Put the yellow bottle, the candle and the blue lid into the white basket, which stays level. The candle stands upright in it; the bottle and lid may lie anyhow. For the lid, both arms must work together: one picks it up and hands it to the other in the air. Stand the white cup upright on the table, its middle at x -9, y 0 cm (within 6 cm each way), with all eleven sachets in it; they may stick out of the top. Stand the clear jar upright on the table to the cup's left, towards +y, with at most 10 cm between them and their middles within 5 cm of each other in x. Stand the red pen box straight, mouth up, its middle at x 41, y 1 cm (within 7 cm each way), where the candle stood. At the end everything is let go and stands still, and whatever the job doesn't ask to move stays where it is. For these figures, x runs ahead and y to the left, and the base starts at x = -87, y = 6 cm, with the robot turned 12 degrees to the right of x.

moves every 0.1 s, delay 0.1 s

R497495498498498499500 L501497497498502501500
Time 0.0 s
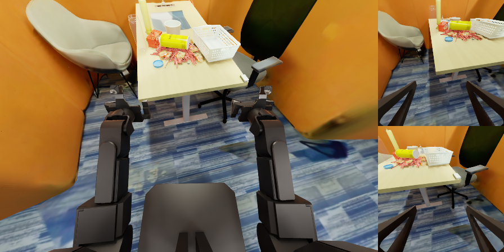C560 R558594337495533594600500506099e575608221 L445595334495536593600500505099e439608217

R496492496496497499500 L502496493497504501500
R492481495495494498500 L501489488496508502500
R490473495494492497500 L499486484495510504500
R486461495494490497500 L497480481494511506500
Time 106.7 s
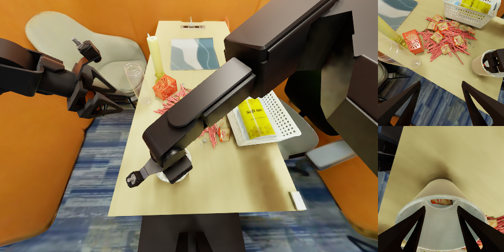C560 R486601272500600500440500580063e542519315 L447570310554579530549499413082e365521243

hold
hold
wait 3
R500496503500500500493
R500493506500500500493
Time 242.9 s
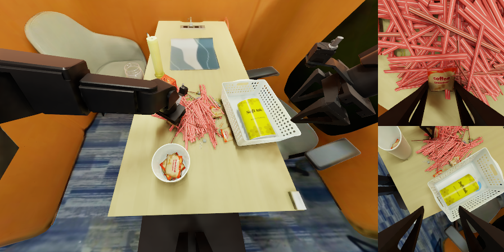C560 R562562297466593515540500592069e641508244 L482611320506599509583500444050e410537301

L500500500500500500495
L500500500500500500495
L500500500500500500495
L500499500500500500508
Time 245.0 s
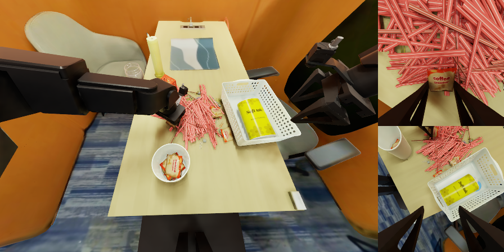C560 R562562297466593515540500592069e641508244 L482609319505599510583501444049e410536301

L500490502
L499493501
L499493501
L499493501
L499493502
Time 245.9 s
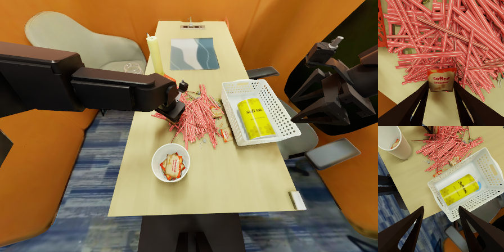C560 R562562297466593515540500592069e641508244 L482606320506599511583501444049e410533301

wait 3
L500494498500501500500
L499489497500502500500
L500483494500506500500
L500480491500508500500
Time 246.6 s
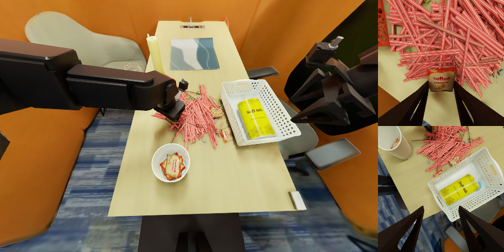C560 R562562297466593515540500592069e641508244 L481602318506599510581501441049e409530301

L500477486500512501500
L499476481500515501500
L499478479500517502500
L498483476499519503500
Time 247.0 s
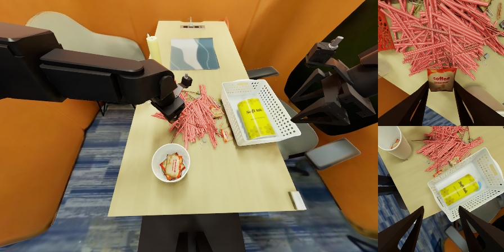C560 R562562297466593515540500592069e641508244 L482594314507599509570502428049e407524300

L499488476500520502500
L498489477500520502500
L497493477500519503500e502478499
L499495479501519503500e505477501
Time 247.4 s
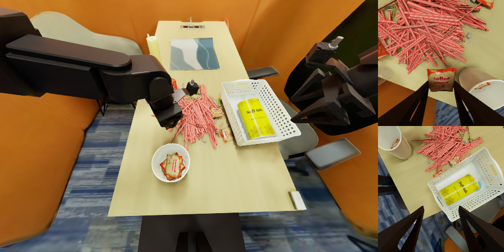C560 R562562297466593515540500592069e641508244 L482588304507600506547502412049e405517299

L499498476500520503500
L501502474499521502500
L500503476500521503500
L501502478500520503500e512488505
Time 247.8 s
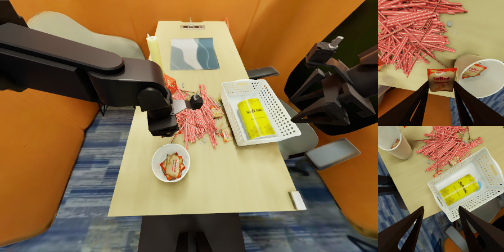C560 R562562297466593515540500592069e641508244 L482587295506600503521502402049e406511299

L501502477500520503500e514487506
L503502476500522503500
L504503474500522502500
L503503476500521502500
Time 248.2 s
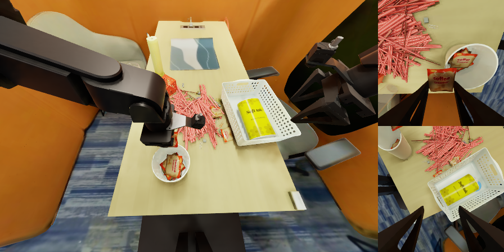C560 R562562297466593515540500592069e641508244 L481587286503600501491502400049e409508300

L503502484500514501500
L504502487500512501500
L503502486500514502500
L503502484501515502500
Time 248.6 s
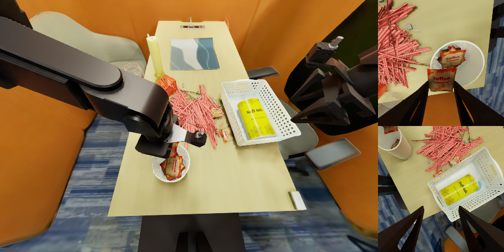C560 R562562297466593515540500592069e641508244 L481587280502600499474500404049e411507301

L503502490501510501500
L502502491500508501500
L502502492500508501500
L503502491501509501500
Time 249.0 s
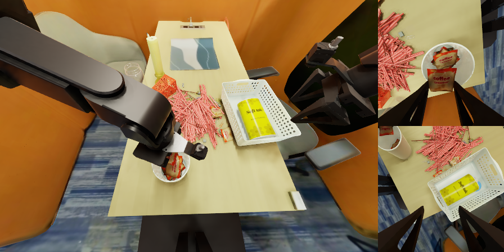C560 R562562297466593515540500592069e641508244 L482587276501600499464500407049e414507302

L502502492501509501500
L502502491500509501500
L502502491500509501500
L503502494501506501500
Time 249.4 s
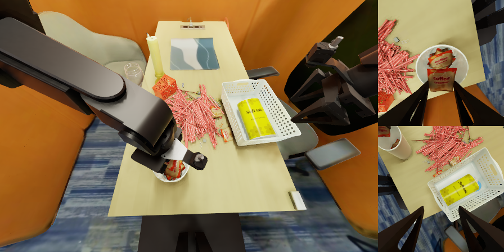C560 R562562297466593515540500592069e641508244 L482587274500600499457499410049e416507303

L503502497501504501500
L502502498
L502502499
L502502499
L502502499
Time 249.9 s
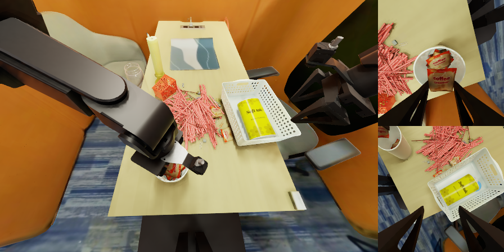C560 R562562297466593515540500592069e641508244 L482587273500600499454499411049e417507304

hold
hold
hold
hold
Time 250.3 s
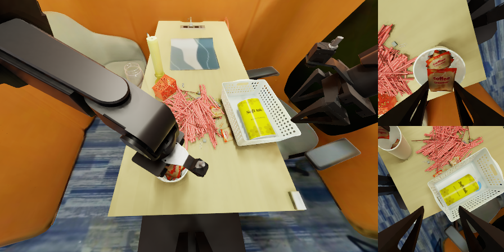C560 R562562297466593515540500592069e641508244 L482588273499600500453499412049e419507305

L502504501
L504507503
L505510502
L507511505
L505513502
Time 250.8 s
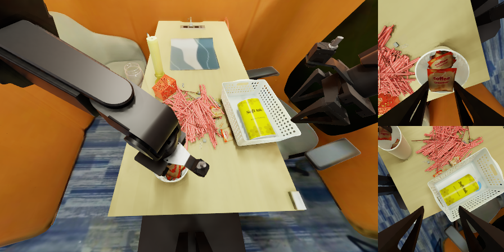C560 R562562297466593515540500592069e641508244 L483589274499600502451501413049e420507305

L502513501
L500512500e496518501
L500511500e496518501
L501511500498497499500
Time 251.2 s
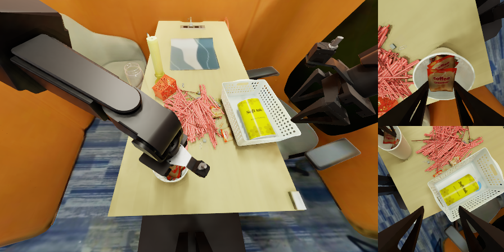C560 R562562297466593515540500592069e641508244 L484593274499600501450500413049e421511306

L501509502
L500509502
L500509501
L499509501
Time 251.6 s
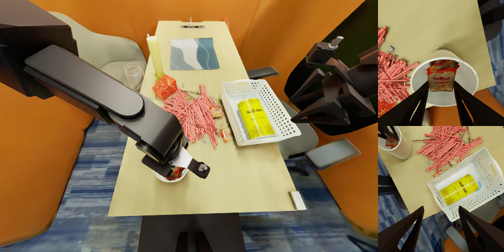C560 R562562297466593515540500592069e641508244 L485596274500600501451501413049e421515307

L499509501
L498508501e494514499
L498507501e493514498
L500505500499498500514
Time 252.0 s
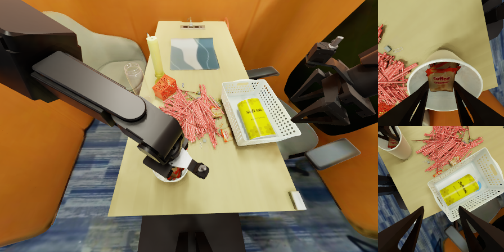C560 R562562297466593515540500592069e641508244 L484598273499600501450500413049e421517307

L500502504
L500502503
L500502503499497499492
L500502503499497499491
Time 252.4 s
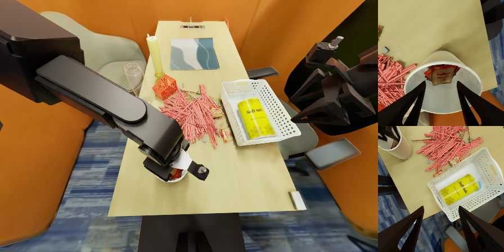C560 R562562297466593515540500592069e641508244 L485598273499600501450500413060e421518307

L499501503500497500495
hold
hold
hold
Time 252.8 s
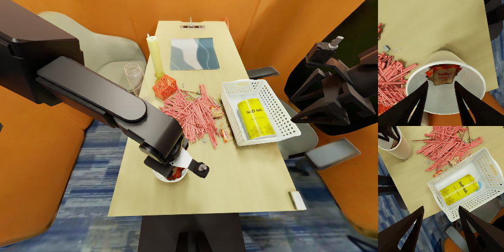C560 R562562297466593515540500592069e641508244 L485598274500600501452500412052e420518307

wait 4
L500497502
L500493505
L499487505
L500483505
L500470505
L500460502
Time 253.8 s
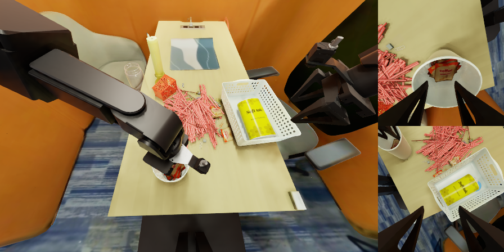C560 R562562297466593515540500592069e641508244 L485595275499600498454498411052e419516306

L504470508502501497523
L509487514501499496523e501478497
L513498523499494496513e502487498
L516499534500491496500
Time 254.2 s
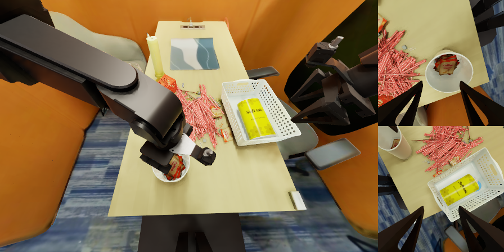C560 R562562297466593515540500592069e641508244 L488586279504600497456500410074e417508304

L513499526501493497500
L514499526500494496500
L517499527498493494500
L521499537499490494500
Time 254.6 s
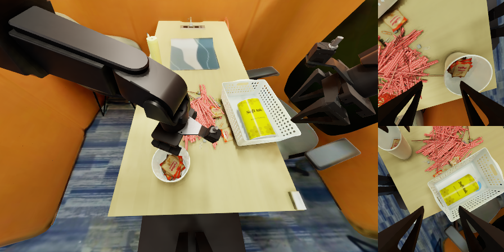C560 R562562297466593515540500592069e641508244 L492586288510599498463501407074e417507304

L514501525499493496500
L515503522499494496500
L519502524498494494500
L522502533498491494500
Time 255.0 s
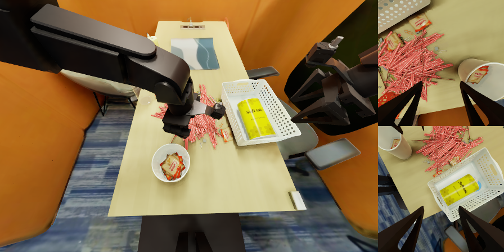C560 R562562297466593515540500592069e641508244 L497586299518598498474503403074e417509304

L517502523499494496500e507511504
L519503521499496496500e509513505
L522503523498495494500
L525503532498492494500
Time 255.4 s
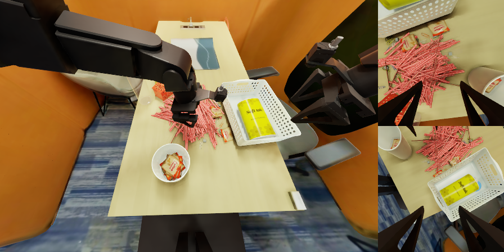C560 R562562297466593515540500592069e641508244 L503588311527596499486502401074e418513305

L519501522499495496500
L520504520499495496500
L523506521498495494500
L525508523498494494500
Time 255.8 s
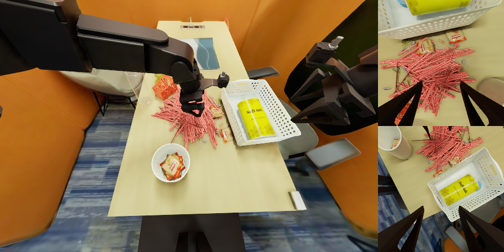C560 R562562297466593515540500592069e641508244 L509589322534594500496502400074e421516307

L519505515498496496500
L517504510499497497500
L517504509499498497500e511512504
L518504507499498497500e512513504
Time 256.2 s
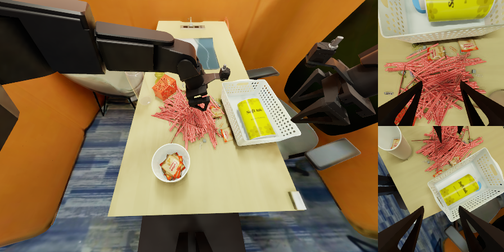C560 R562562297466593515540500592069e641508244 L513591328538592502503501400074e424520308

L516504506499498497500
L513502505
L512500502
L512501500500501498500
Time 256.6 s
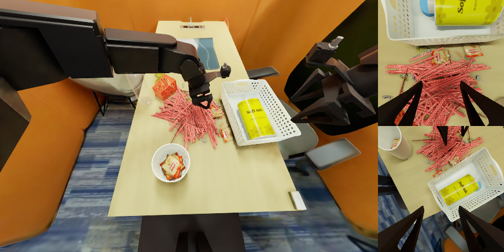C560 R562562297466593515540500592069e641508244 L515593332540591502507499400074e426523309

L513503499
L512505500500500499500
L513504501500500499500
L512502499
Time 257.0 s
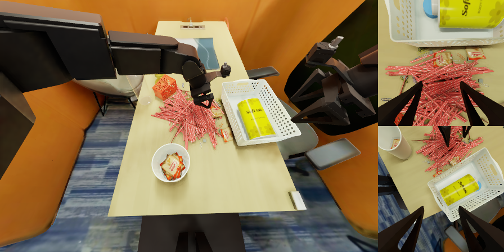C560 R562562297466593515540500592069e641508244 L516594333542591502509498400074e427525309

L510501498
L510499496
L510499495
L510499495
L509499496
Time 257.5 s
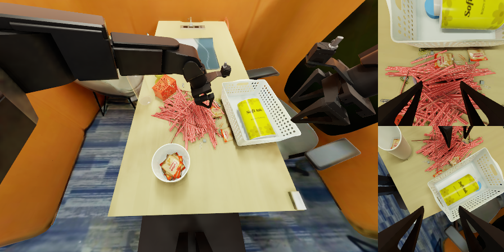C560 R562562297466593515540500592069e641508244 L518595334543590502510498400074e428525309

L507499497
L503499499
hold
hold
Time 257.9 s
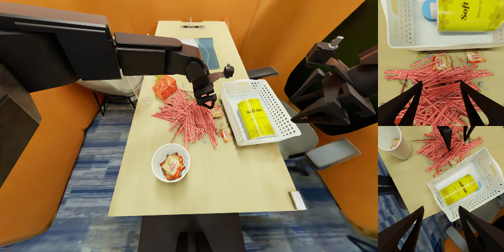C560 R562562297466593515540500592069e641508244 L519595333543590502508498400074e429525310

L504505498501497500500
L507510497501495500500
L509513489500496499500
L510513486500496499500
L508513487
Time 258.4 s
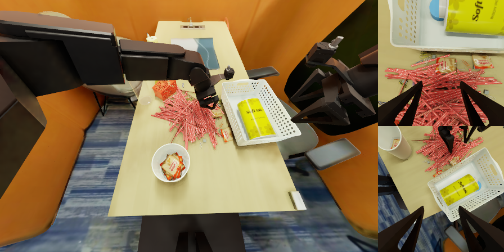C560 R562562297466593515540500592069e641508244 L521599334543590509519501402074e431529310

L507513491
L506513495
L504514498
L503514500
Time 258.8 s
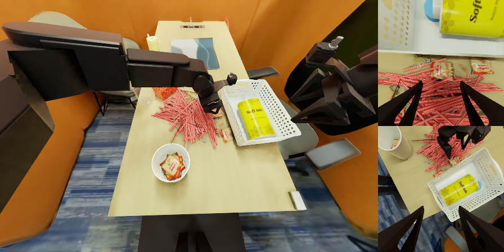C560 R562562297466593515540500592069e641508244 L525602332544589508518500402074e433532310

L502514500
L502513500
L502512500
L501509499
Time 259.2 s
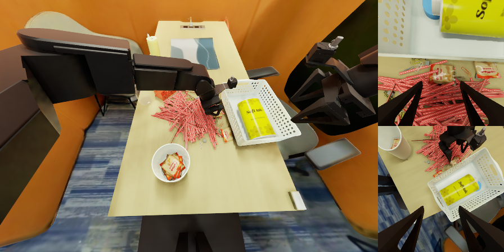C560 R562562297466593515540500592069e641508244 L526606333544590508518500402074e435534310

L501508499
L501509499
L500508499
L500509498
